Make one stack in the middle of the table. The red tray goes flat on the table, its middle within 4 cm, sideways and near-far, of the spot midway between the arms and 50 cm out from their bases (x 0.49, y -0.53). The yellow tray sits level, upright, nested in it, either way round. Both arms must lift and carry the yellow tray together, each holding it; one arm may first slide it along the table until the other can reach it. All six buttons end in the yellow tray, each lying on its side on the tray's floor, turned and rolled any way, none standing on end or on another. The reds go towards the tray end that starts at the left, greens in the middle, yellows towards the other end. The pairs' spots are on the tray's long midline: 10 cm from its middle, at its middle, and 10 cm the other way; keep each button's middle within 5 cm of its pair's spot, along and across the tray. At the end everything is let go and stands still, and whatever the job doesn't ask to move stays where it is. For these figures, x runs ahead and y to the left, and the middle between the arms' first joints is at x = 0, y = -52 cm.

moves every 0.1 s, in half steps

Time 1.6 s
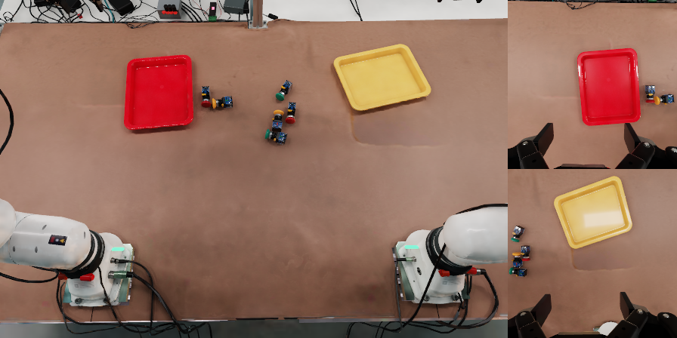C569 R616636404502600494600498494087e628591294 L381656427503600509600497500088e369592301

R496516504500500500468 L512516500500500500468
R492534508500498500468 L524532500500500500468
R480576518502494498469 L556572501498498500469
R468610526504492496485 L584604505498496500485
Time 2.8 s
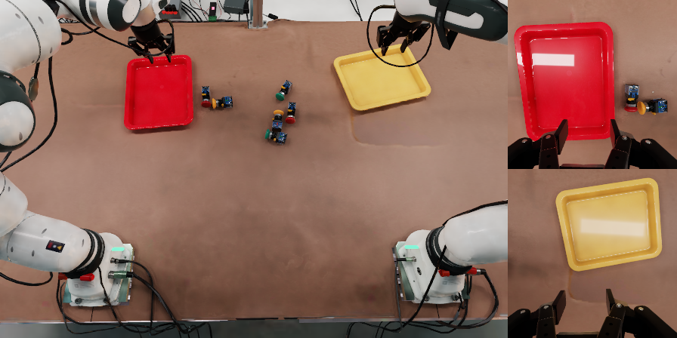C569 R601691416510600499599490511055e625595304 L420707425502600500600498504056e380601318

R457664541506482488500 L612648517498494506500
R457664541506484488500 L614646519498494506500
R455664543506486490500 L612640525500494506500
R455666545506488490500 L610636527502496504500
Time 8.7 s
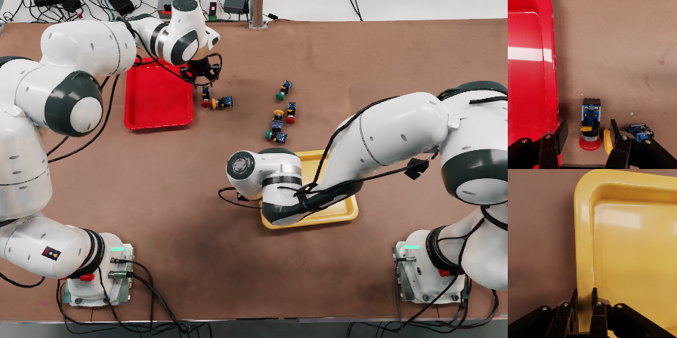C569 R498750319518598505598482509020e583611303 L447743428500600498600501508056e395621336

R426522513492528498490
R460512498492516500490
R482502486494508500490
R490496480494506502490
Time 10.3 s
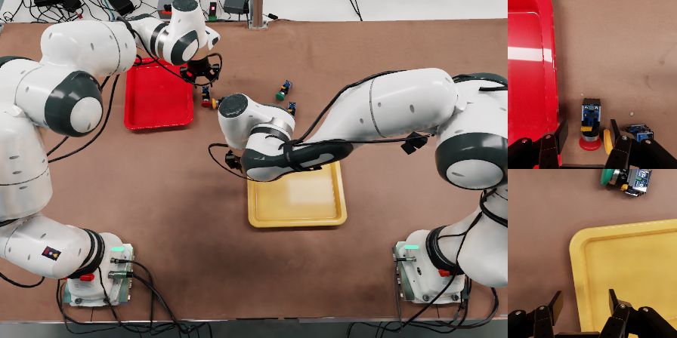C569 R494736341512599492599487493061e587612310 L447743428499600498600501508056e395621336

R594504661478510518500
R588508653478510520500
R580516649480510518500
R568524649480510518500
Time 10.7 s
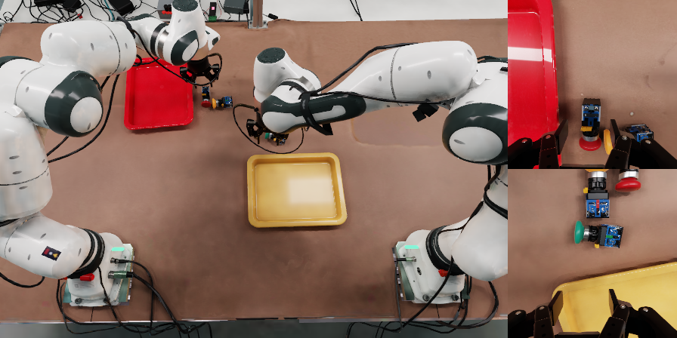C569 R508736365503598481599494485061e595613319 L447743428499600498600501508056e395621336

R556534645484506514500
R548542639486502510500
R533538608490496506500
R521532580492494504500
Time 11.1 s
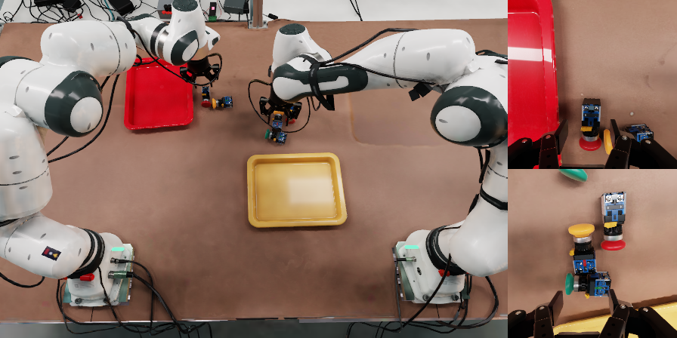C569 R516741385497597476598498480061e598620328 L447743428499600498600501508056e395621336

R507518544494494504500
R502508520496492502500
R504500508498492502500
R506496502498492502500
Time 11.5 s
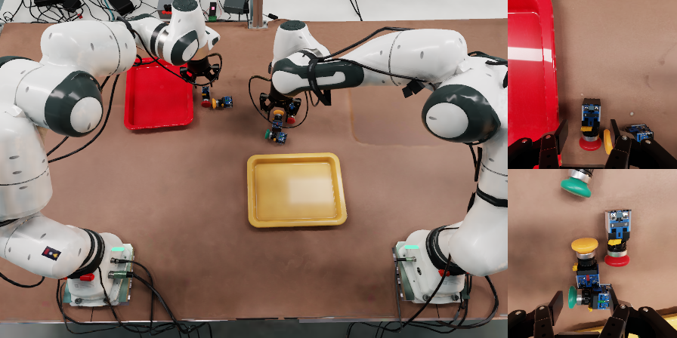C569 R516743389496597475598499480061e597624331 L447743428499600498600501508056e395621336

R508496502498492502500
R508498500498492500500
R508498500498494500500
R506500502
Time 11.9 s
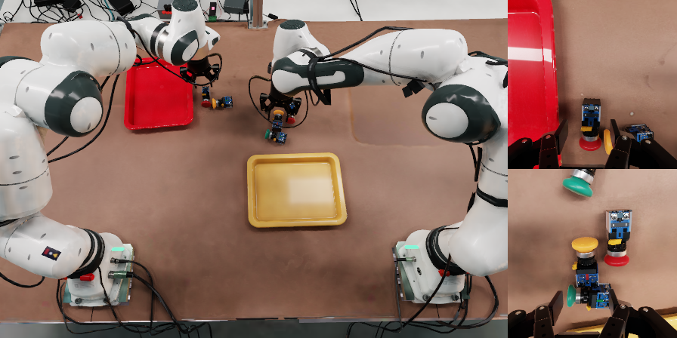C569 R516743389497597475599499483061e597624331 L447743428499600498600501508056e395621336

R504500502
R504502502
hold
hold
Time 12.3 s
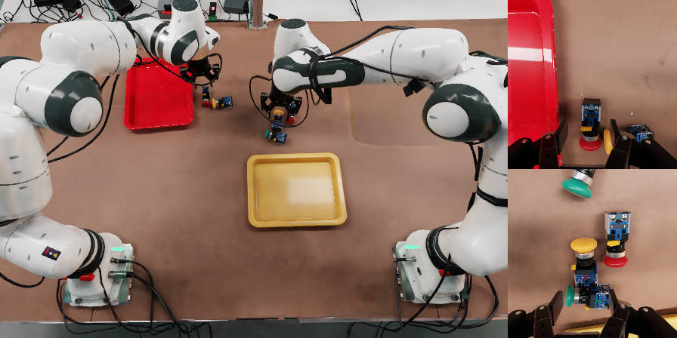C569 R517742389497597474599499483061e598624332 L447743428499600498600501508056e395621336

hold
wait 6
R494520510
R488540516500498500500
R486564516500496500500
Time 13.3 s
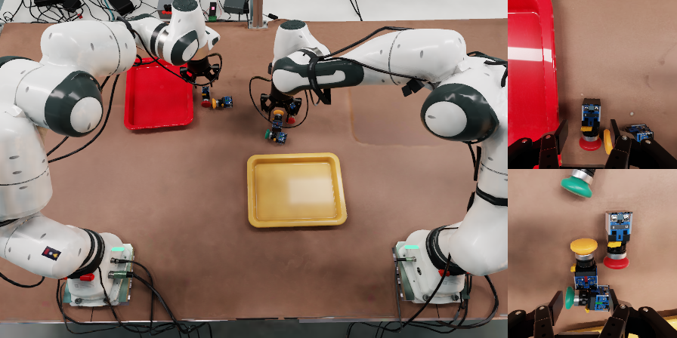C569 R517745389497596474599499484061e597626333 L447743428499600498600501508056e395621336

R486582514
R490574508
R492560506
R492534506506496500490
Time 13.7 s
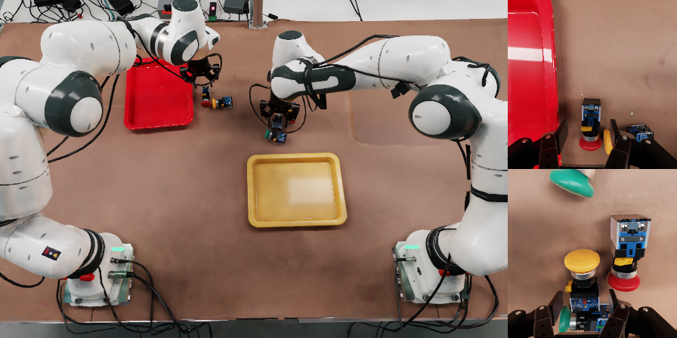C569 R517755389497596471599498485061e596632336 L447743428499600498600501508056e395621336

R492514506506496500490
R492502508506496500460
R492498508506498500460
R494500508506498500460
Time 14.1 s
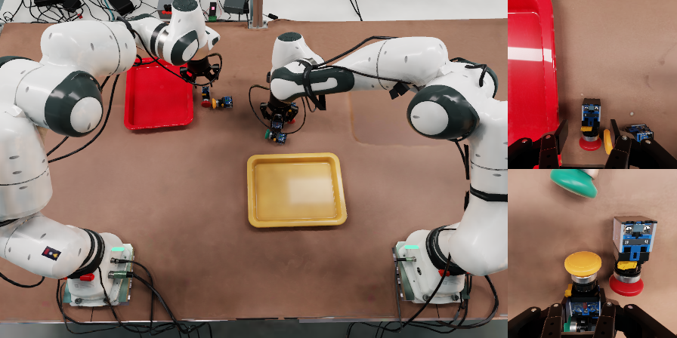C569 R516756390497596472599499485038e595633336 L447743428499600498600501508056e395621336

R496498506506498500462
R496498504506498500462
R494498502504500500462
R494478502
R496460504
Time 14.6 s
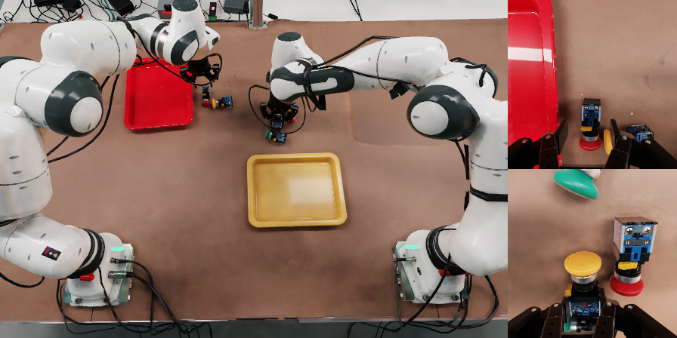C569 R516756390497596472599499486038e596632336 L447743428499600498600501508056e395621336

R500422498504498500490
R506388490
R531378450508470500490
R557382411512446502490
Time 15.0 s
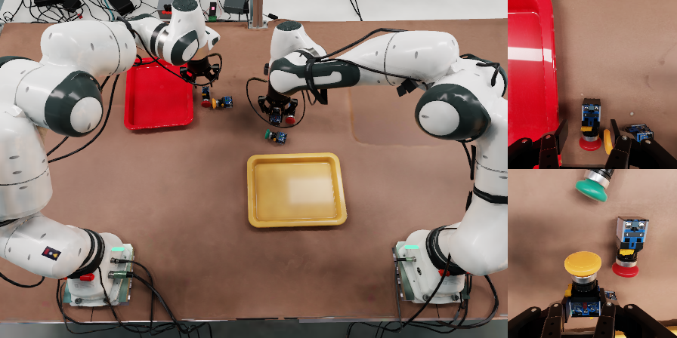C569 R515744390497597474600501493038e597626333 L447743428499600498600501508056e395621336

R586414365514412502490
R614444333518390500490
R626472322518374498490
R630488322516368498490
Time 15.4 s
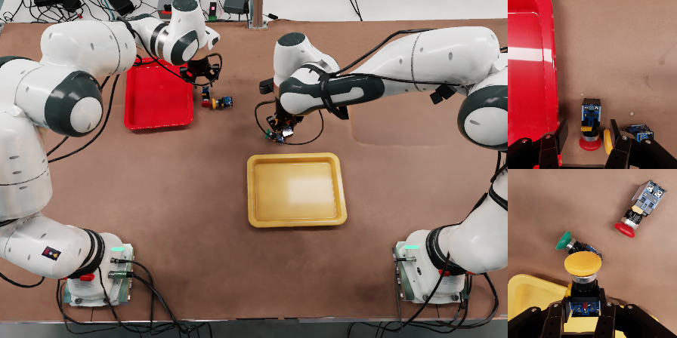C569 R524736369508598480588502547038e603610321 L447743428499600498600501508056e395621336

R632498328512364496490
R630500334510362494490
R630504338506368492490
R630504340504376490490
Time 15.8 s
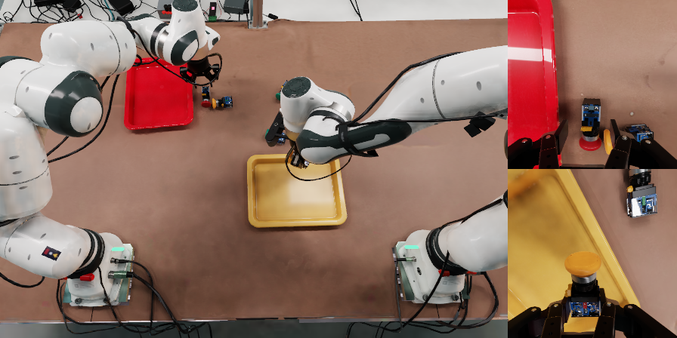C569 R537737343520597490537502593038e608599305 L447743428499600498600501508056e395621336

R626508350504404490490
R622510362506432492490
R603508397510462496490
R581506423510482500490
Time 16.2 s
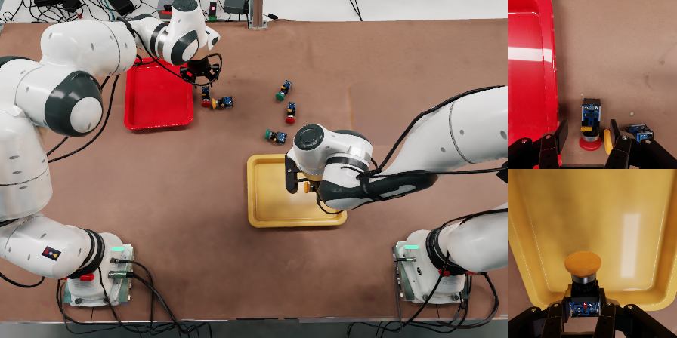C569 R551741321528596497501503600038e610593291 L447743428499600498600501508056e395621336

R553496459508494504490
R532492484506500506490
R518488500506502506490
R510490504504502506490
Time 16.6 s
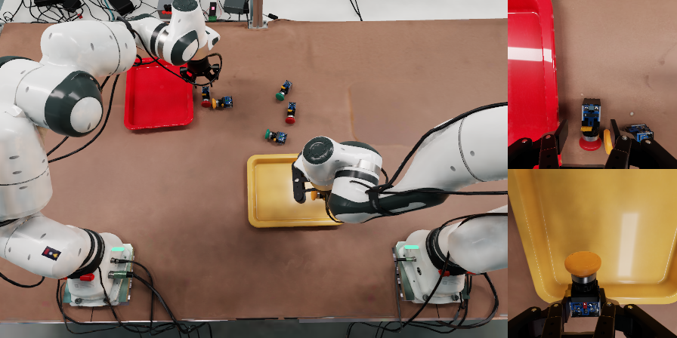C569 R555741318528596499498501600038e612591284 L447743428499600498600501508056e395621336

R510490502504502506490
R510490502504502506490
R512490504506502504490
R510490504506502502490
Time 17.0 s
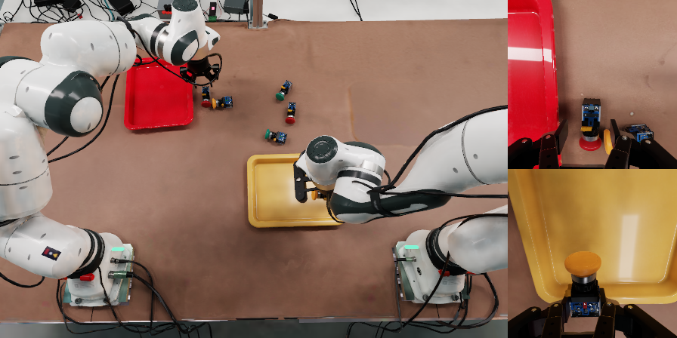C569 R556741318526597500499501600038e613591282 L447743428499600498600501508056e395621336

R506492502
R502494500
hold
hold
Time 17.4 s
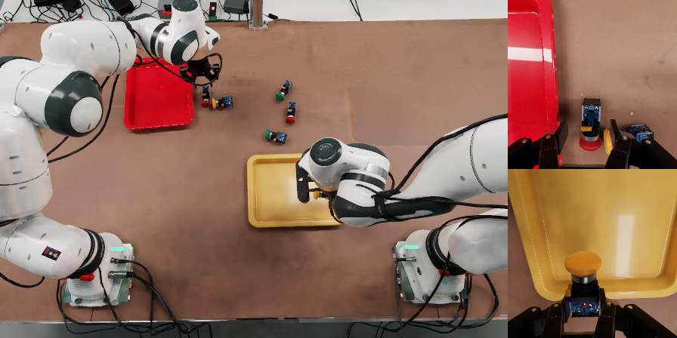C569 R557739318526597502499498600038e614590279 L447743428499600498600501508056e395621336

R496504500
R496506500
R496506498
R496506498
R496506498
R496506498
R496506498
R496504498
R496504500
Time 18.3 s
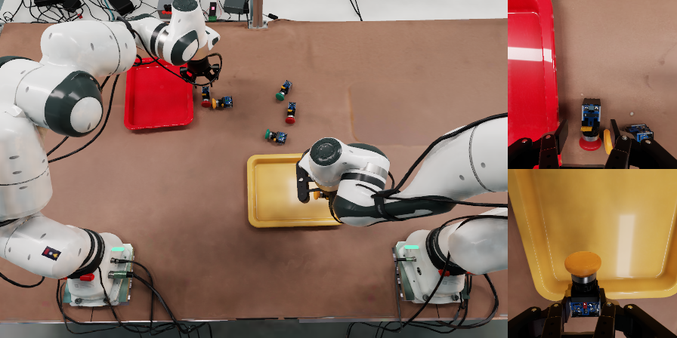C569 R557740318526597501500499600038e614590280 L447743428499600498600501508056e395621336

R494502502
R494500504
R496498504
R500498504
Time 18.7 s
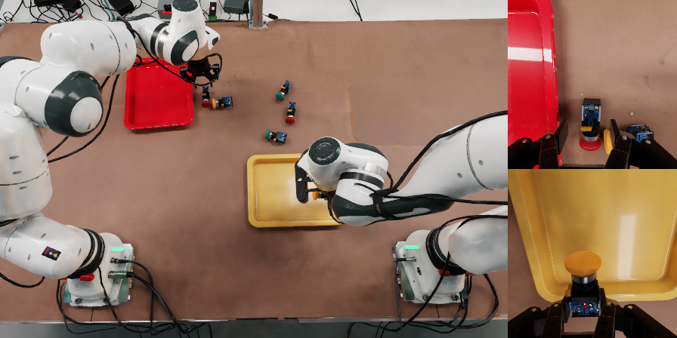C569 R556740317525597501500500600038e613590281 L447743428499600498600501508056e395621336

R502498504
R504498504
R504500502
R500512504
R498524504500498500490
R496544504
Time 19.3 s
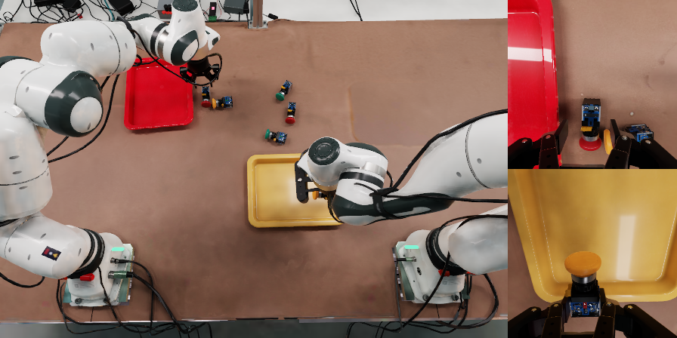C569 R556741318526597501498499600038e613591282 L447743428499600498600501508056e395621336

R494560502500500500490
R494562498
R492558494
R492546494
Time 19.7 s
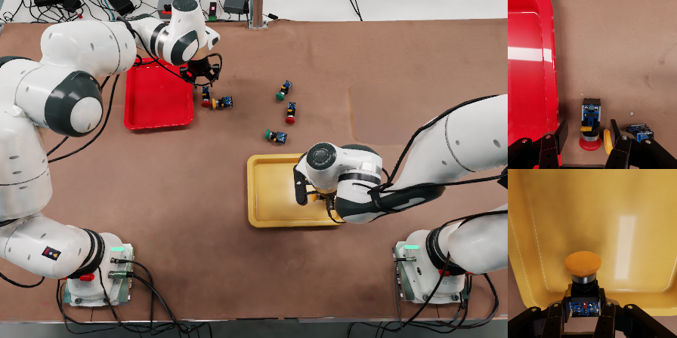C569 R557749319526597501496500600038e610593291 L447743428500600498600501508056e395621336

R492534496
R492524498 L506520504500504500494
R494518498 L510542508500506500494
R494514498 L510566510500508500494
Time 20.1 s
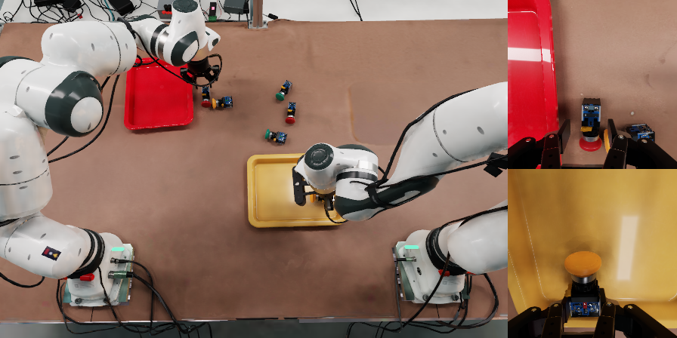C569 R556753319526597500497501600038e608595297 L447744428500600498600501506050e395622336

R496512496 L512588512500508500500
R496510494 L508584510
R498506494 L506570508
R498504494 L504542512
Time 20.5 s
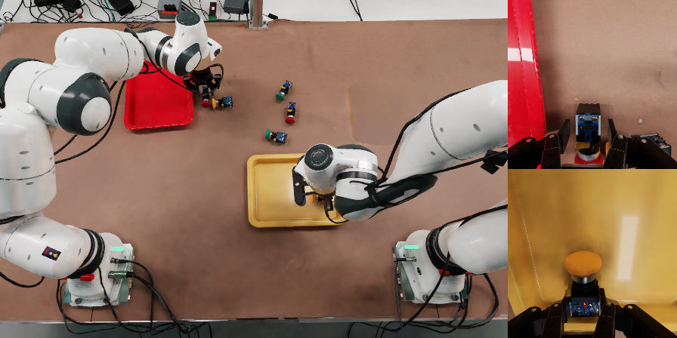C569 R556754319526597500497501600038e608595298 L447755426500600497600500504050e396626339

R496502494 L504520514
R496502494 L504508516502502502460
R496502494 L506506516502502502460
R498502494504502500530 L506506516502502502460
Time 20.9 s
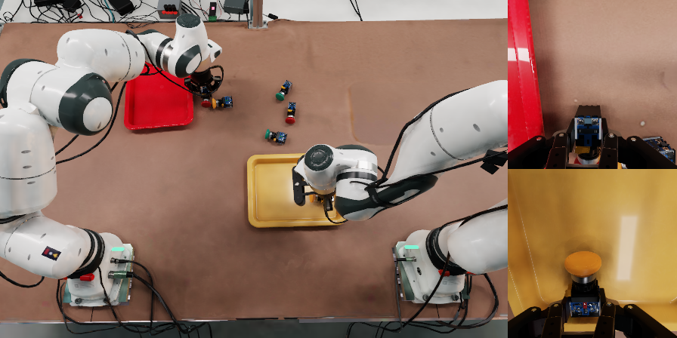C569 R556754319526597501498500600038e608596298 L447756427500600497600500504032e396627339

R500502494502500500530 L504506514502502502466
R500502494502500500530 L504508514502502502470
R502502496500500500523 L502508512502502502470
R504484498500500500511 L500488508500502502470
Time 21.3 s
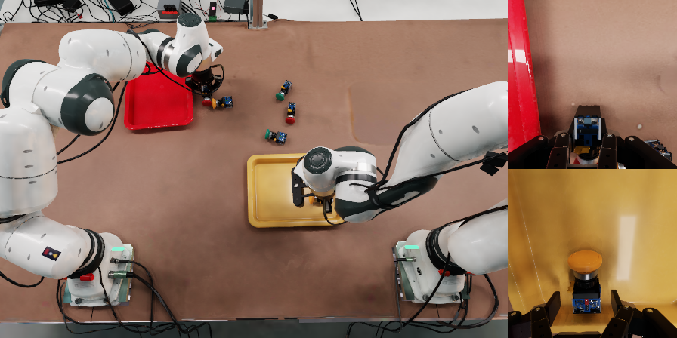C569 R555754318526597501498499600068e608595298 L448756428501600498600500504031e397628340

R504466500 L498468504
R504430504 L498426496
R504394510 L500388488500504504490
R499380552498480502493 L501370436500518504490
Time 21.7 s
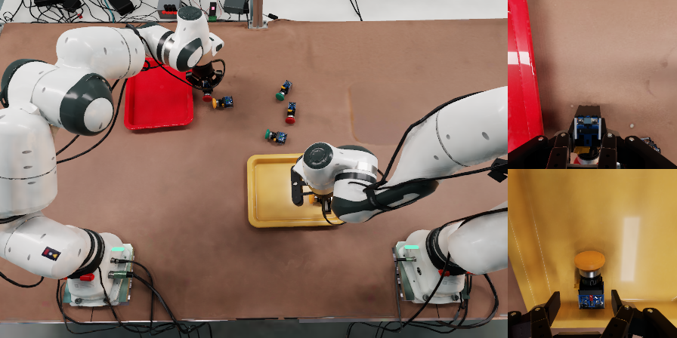C569 R553749317524597499499502600068e609594294 L450749430500600499600500502031e396626338

R493380592498464504493 L501366386498532502490
R484406632492444508493 L496394322498548502490
R476434654484430510500 L487424276498558504490
R468466666478416510500 L485454256500568504490
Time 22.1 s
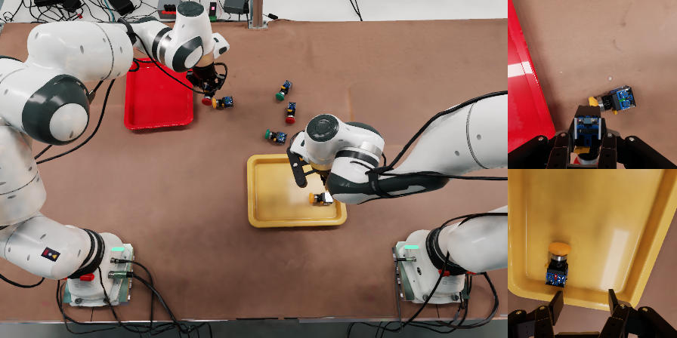C569 R550735336519598505472501596061e613591287 L454735412501600498598499479031e393612327

R462486674476406510500 L487474252502574504490
R452504675476398512500 L497484262504580504490
R444514673474392512500 L505488274504584504490
R440520675478392514500 L523490292506586502490
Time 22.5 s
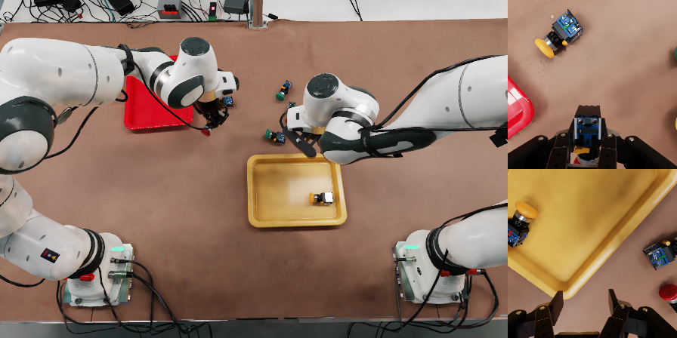C569 R544733361511599504428505570061e613596301 L459735379500600496582498442031e390600312

R436522679482394516500 L538490306506586502490
R436526679486402516500 L558490319506586502490
R436530681488410516500 L572490331506586502490
R440536671490432512500 L592492345508582500490
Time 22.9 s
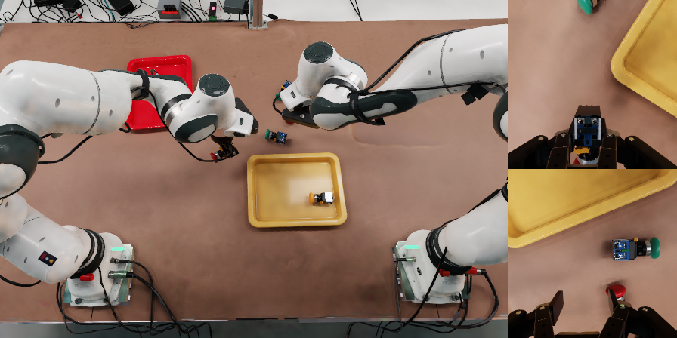C569 R536737387502600503404501528061e612606320 L472735352499600497549498413031e392597303

R446540663492452508500 L606496357508578500490
R458534629492472504500 L620506368506572500490
R465526598492484502500 L638518376504568500490
R477512558494490500500 L649534390502552502490
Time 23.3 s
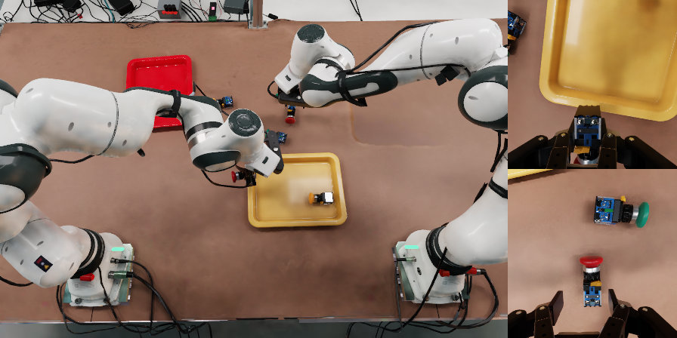C569 R531744405498600501401498516061e611619334 L491734331500600501515501401031e398599301

R484498532496490498500 L651544400500538502490
R492488514496492496500 L617546423498520504490
R500484506498492496500 L585540441498508504490
R504482506498492496500 L544524469
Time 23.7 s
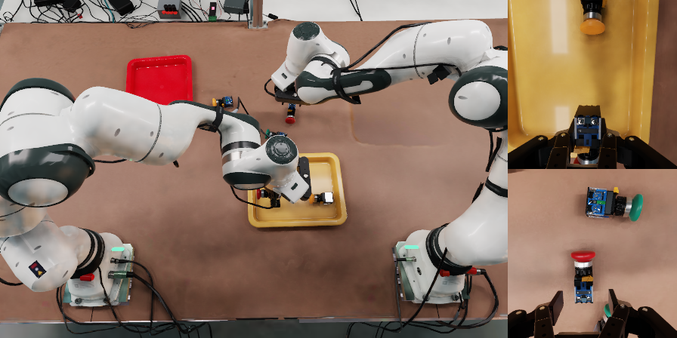C569 R529744407498600501401498514061e609622336 L509741318500600499501499400031e410607305

R506486506498494498500 L516508492
R506486506498494498500 L498494504504496502490
R504490504 L490488506506496502490
R502494500 L488486504506496502490
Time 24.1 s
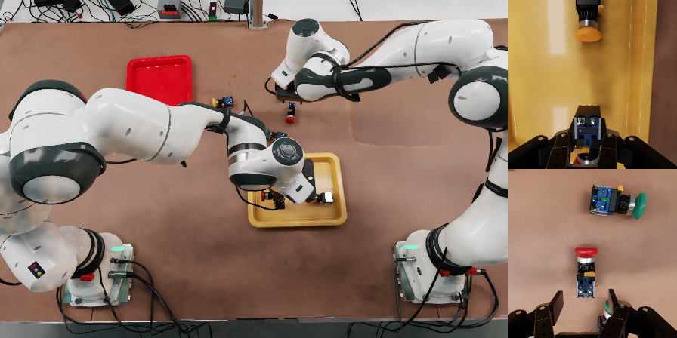C569 R530743408500600501401499512061e609622336 L511742318500600498501498400031e413609307

R500498496 L488488502506498504490
R498500494 L488488500
R498500494 L490488498
R498500494 L494488496
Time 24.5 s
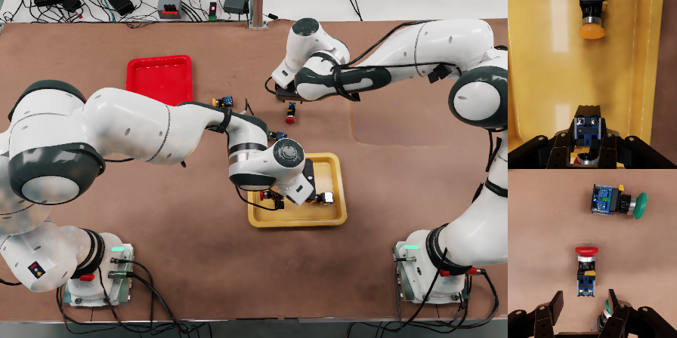C569 R530743408500600501401500511061e609622336 L510742318498600500502500400031e412609307

R500500494 L494490496
R500500494 L494494496
R500500496 L494500498
R502500496 L494504498
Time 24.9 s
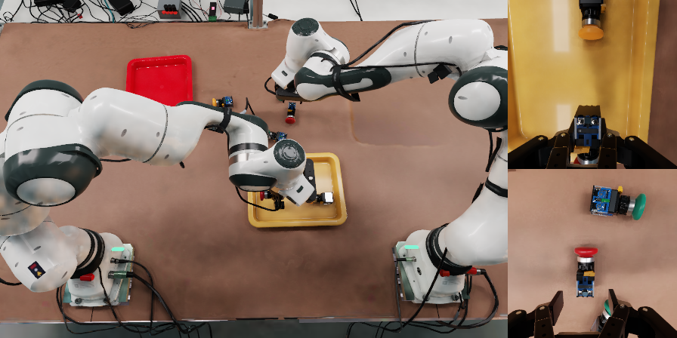C569 R529743408500600501401499511061e609622336 L510740318498600501502501400031e412608306

R502500496 L494504498
L498504500
hold
hold
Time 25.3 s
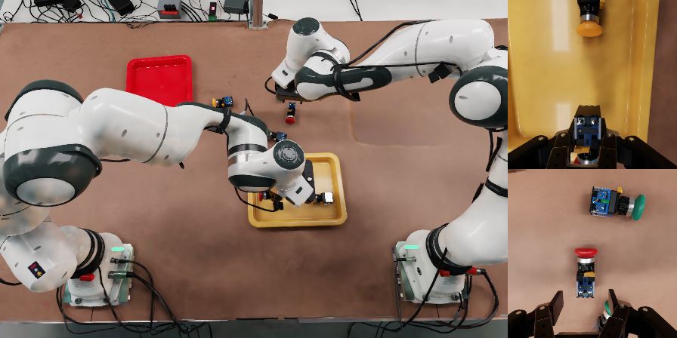C569 R530743408499600500401499512061e610622336 L509741317497600501502501400031e412608306

hold
hold
hold
hold
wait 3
